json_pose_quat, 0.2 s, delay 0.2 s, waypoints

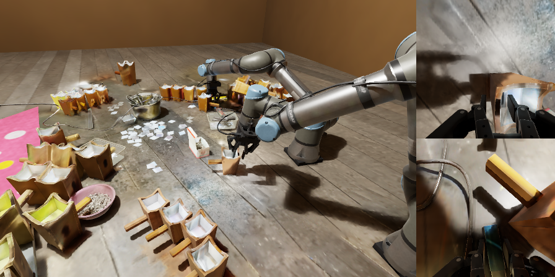R 293 -993 17, 3 33 -94, 100 6 5, 33. L 371 -239 98, 14 -9 -99, 95 -26 16, 38. Camera 686 498 681, -20 -82 -53, -97 23 0
{"right": {"position": [0.293, -0.993, 0.017], "rotation": [0.104, -0.673, -0.720, -0.134], "gripper": 0.033}, "left": {"position": [0.371, -0.239, 0.098], "rotation": [0.077, 0.792, 0.605, 0.030], "gripper": 0.038}}

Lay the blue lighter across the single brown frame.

{"right": {"position": [0.293, -0.993, 0.019], "rotation": [0.101, -0.673, -0.721, -0.134]}, "left": {"rotation": [0.079, 0.792, 0.605, 0.031]}}
